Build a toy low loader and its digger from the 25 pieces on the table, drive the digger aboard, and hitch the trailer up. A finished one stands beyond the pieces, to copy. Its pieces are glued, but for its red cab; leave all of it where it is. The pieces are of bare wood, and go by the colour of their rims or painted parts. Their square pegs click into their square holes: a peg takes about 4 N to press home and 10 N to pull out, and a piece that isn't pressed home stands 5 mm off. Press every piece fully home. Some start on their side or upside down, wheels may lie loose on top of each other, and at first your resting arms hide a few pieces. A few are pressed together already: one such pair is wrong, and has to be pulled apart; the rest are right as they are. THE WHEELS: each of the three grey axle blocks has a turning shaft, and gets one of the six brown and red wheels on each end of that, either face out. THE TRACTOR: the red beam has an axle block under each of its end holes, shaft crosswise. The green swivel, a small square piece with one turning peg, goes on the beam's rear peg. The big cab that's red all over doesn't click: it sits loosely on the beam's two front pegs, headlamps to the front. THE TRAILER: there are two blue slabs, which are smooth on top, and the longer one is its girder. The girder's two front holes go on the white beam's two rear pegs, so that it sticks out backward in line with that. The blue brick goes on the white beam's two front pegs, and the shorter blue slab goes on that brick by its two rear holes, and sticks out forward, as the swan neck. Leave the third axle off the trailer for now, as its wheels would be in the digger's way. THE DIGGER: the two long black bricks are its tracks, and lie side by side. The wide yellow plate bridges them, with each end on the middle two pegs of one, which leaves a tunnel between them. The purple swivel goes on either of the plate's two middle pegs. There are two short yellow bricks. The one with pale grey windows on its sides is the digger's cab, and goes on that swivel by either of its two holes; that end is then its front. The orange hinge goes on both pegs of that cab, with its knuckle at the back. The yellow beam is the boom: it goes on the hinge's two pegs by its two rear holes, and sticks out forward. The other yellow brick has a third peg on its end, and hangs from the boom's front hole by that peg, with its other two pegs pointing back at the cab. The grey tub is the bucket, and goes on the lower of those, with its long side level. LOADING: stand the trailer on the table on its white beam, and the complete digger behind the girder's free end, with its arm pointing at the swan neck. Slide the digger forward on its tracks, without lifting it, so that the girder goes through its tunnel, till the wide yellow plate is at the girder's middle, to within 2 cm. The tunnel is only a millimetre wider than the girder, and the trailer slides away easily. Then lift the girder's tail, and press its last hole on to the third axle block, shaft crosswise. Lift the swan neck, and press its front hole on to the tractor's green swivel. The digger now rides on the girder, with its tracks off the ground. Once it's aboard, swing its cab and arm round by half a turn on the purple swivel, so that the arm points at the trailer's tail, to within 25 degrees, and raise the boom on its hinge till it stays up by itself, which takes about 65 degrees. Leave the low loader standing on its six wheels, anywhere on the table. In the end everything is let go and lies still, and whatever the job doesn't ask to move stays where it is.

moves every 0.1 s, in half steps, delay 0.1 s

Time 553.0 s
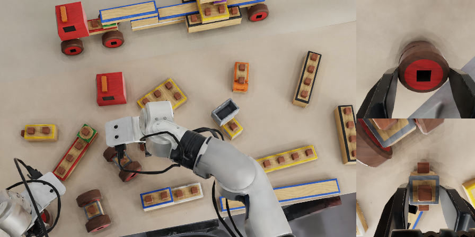C572 R487726312492600497488502599031e525671284 L430726272501600500568499427051e428655237

R503432508506500497490 L498438502
R501446506 L498452502
R500474504 L498478500
R500492504 L498494500
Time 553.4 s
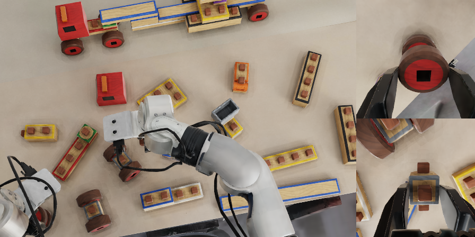C572 R487718313493600499488501599031e526667285 L430719271501600500568499427051e428655234

R501492506 L498496502
R501492508 L498498504
R499492506 L500498504
R499492508 L500498504
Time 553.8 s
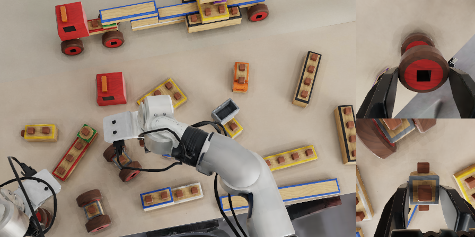C572 R487718312493600498488501599031e526667285 L430719271501600500568499427051e428655234

R499492508
R499492508
R499492506
R499492506
R499492506
R499492508
R499492508
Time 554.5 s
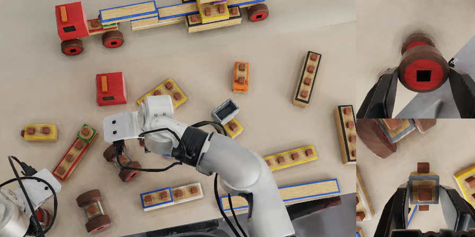C572 R487718312493600498488501599031e526667285 L430719271501600500568499427051e428655234

R499494506
R499496506
R499496506
R520486504499498508490 L521482512505504489490
R538476504496498518490 L543464525511508477490
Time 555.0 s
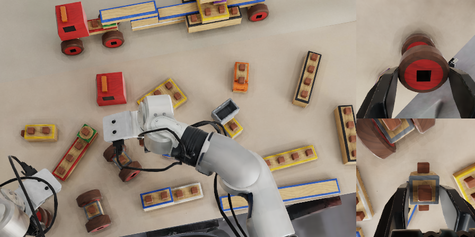C572 R488717313492600498488501599031e529667285 L431718272501600501568500426051e428655234

R536478498496496522490 L549462528511510475490
R531476491493492525490 L555468528511510471490
R537472492493492529490 L561470533514510467490
R529474495495494524490 L551476528511508473490
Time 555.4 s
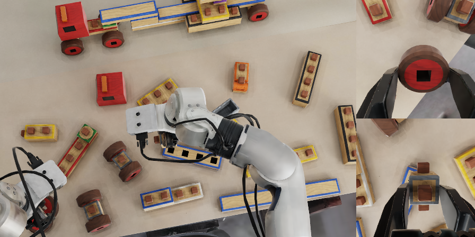C572 R498714314477597494490504599031e542667287 L440712278518598508562495422051e428654234

R527472491495492526490 L555480530511510471490
R535468494492492531490 L564480535514510467490
R530474499495496524490 L551484530513508475490
R525470495495492528490 L553488530513508473490
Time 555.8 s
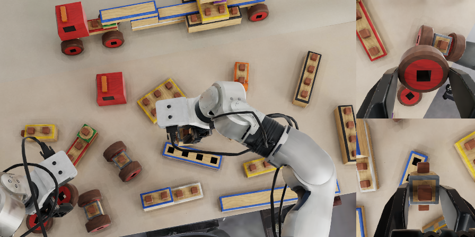C572 R506710314463592489488507599031e555668285 L450709282534593512556490417051e428653236

R535466494492494531490 L560492535516510468490
R532472500495496526490 L549494530511508473490
R506480499500494514490 L551494532513508471490
R494488501501496506490 L560494537514510467490
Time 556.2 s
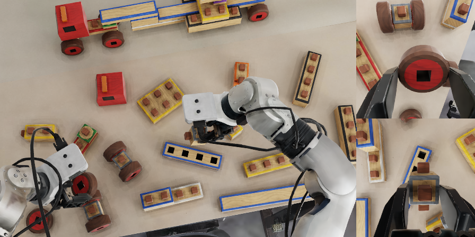C572 R511707312452586485484509598031e562669282 L459709287548586516549489413051e428654239

R498494502 L549494528511508473490
R498494502 L551492532513506471490
R498494502 L558492537516508468490
R498496502 L547494531513506473490
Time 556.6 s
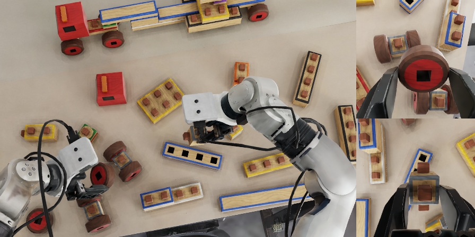C572 R511706312452586484484509598031e562669282 L469709292563576517540487409051e429655244

R498496504 L548490536515506472490
R498496504 L556490541516508468490
R498496504 L547490531513506473490
R498496502 L544488537515504472490
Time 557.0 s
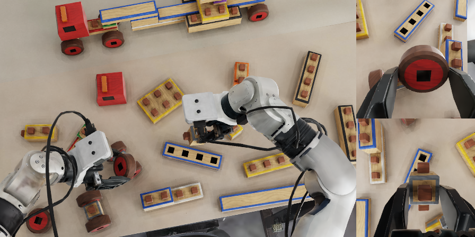C572 R511706313451586484484509598031e562668282 L478710297576563516531487406051e430658251

R498496502e500488500 L554490542518506468490
R498496500e500488500 L544490537515504474490
L540486541517502474490
L540490539515504474490
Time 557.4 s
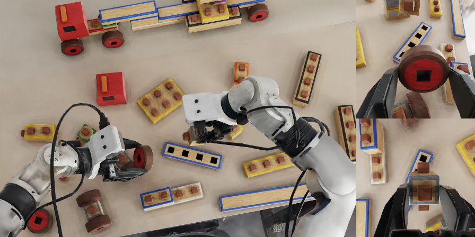C572 R511706312451586483484510598031e562668282 L487711301585551516525488404051e432663258

R500496504 L544496537515506474490
R500496504 L530492538515502478490
R500496504 L525492531514502481490
R498496502 L519492526512500483490
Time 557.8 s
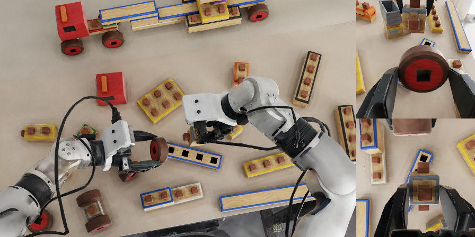C572 R511706312451586484484509598031e562668282 L495713305591538514519491402051e435669263

R500496502 L513492524510500487490
R498496502 L510492521507500489490
R500496504 L508492519507498491490
R500496504 L508492519507498491490
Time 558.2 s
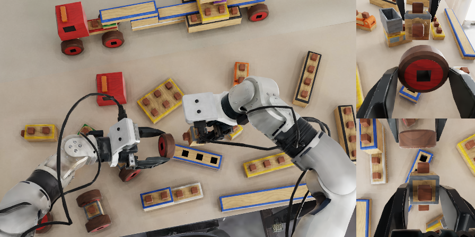C572 R511706312451586484484509598031e562668282 L498714307594533513517493402051e438673266

R498496502 L510490517507500491490
R498496502 L508490517507500491490
L502488514505498493490
L499488512504496496490
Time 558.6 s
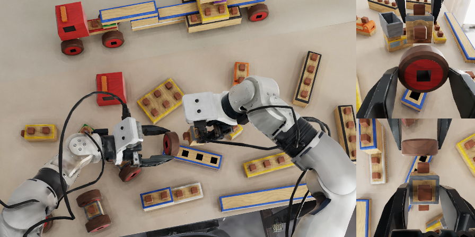C572 R511706312451586484484509598031e562667282 L500715308595529513515494401051e439676267

L497486510
L497488510
L497488508
L497488508
